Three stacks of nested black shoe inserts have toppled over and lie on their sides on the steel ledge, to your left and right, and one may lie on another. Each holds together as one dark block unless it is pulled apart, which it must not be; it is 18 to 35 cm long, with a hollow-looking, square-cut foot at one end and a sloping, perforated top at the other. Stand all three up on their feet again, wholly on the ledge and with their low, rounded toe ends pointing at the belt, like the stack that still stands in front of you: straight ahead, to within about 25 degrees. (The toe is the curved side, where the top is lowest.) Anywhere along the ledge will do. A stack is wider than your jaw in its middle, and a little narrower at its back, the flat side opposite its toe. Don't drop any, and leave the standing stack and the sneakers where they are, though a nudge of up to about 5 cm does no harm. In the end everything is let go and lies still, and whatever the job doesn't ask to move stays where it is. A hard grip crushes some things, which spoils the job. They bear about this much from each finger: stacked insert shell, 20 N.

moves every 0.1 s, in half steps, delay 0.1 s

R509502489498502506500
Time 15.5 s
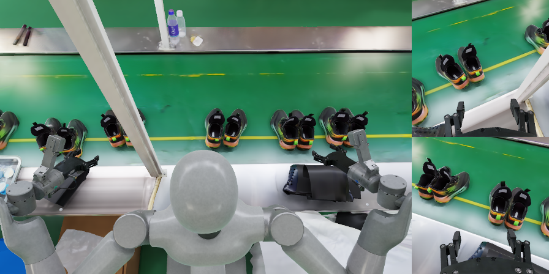C562 R611700348470557576592497538071e613710236 L394703342526558577595501467070e399705229

R518506477495504512500
R540512455490508523500
R553516438488512531500e466448445
R565534417488518545500e445446431
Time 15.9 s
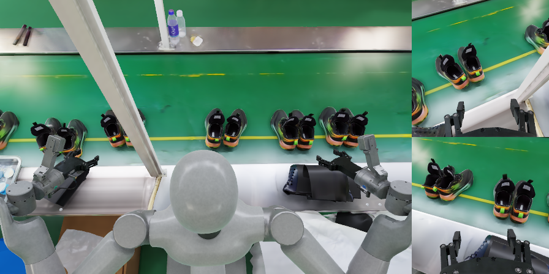C562 R615701341465557575593510536071e610708232 L394703342526558577595501467070e399705229

R570556401486524555500
R550580400497528562500
R527594408507528563500e412500445
R517606409513530565500e418484451
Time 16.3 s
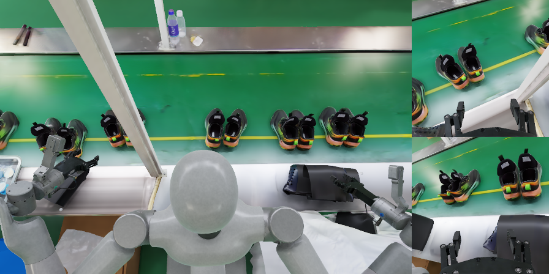C562 R626713323456543579585547521071e597701220 L394703342526558577595501467070e399705229

R513612409513532565500
R516606421507534567500
R519600431499534568500e496460494
R527576460489532565500
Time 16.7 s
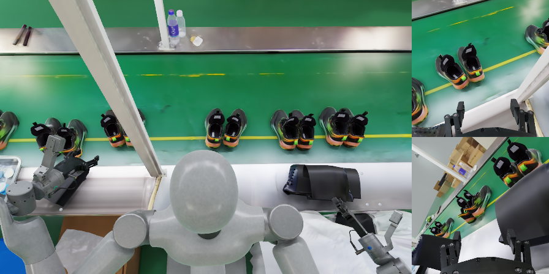C562 R629732307463514592558581511071e587694213 L394703342526558577595501467070e399705229

R535554485483532563500
R538534503482528555500e476548496
R534526507482526551500e470552494
R529508510489522533500
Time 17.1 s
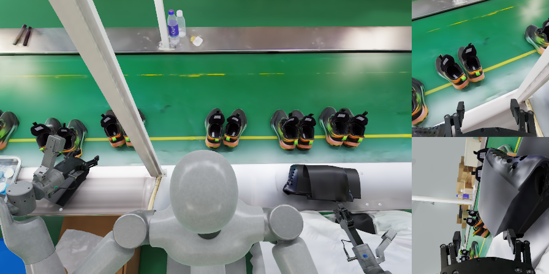C562 R636743304479513597517598490071e586696213 L394703342526558577595501467070e399705229

R515508507490512521500
R506504502495504512500
R500504500
hold
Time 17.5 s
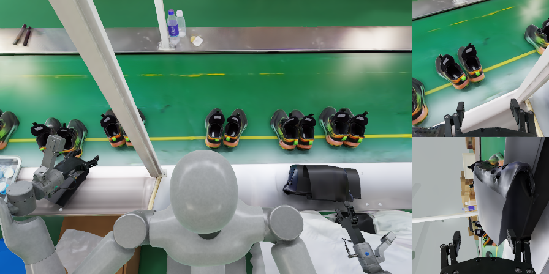C562 R640744305485515598502599485071e585698212 L394703342526558577595501467070e399705229

hold
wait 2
R500510500506500498500
R502518500514500497500
R506524502520502496500
